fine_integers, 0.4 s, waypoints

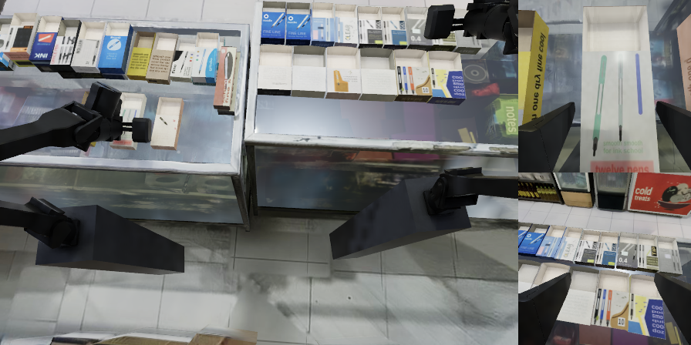R 353 -469 256, 73 1 -68, 0 -100 -1, 86. L 273 330 17, 45 -7 -89, -15 -99 0, 83. Camera -159 -5 833, 32 -2 -95, -8 -100 -1
35312,-46911,25587,-28693,26,-12558,8600,27331,33036,1714,30086,-2341,7330,8334

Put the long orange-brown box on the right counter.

35307,-46914,25575,-28698,28,-12551,8600,27283,33042,2618,30192,-2342,7231,8077
